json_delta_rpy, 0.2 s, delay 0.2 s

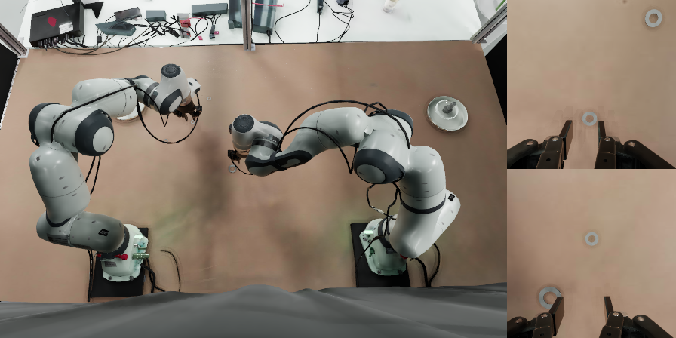R 327 30 64, 0 1 -100, 1 -100 -1, 48. L 551 283 41, -1 0 -100, 1 -100 0, 31. Camera -143 -3 1309, 33 0 -95, -2 -100 -1

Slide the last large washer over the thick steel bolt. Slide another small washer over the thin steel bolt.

{"right": {"position": {"x": -3.0, "y": 12.0, "z": -6.1}}, "left": {"position": {"x": 0.1, "y": 0.1, "z": -2.2}}}
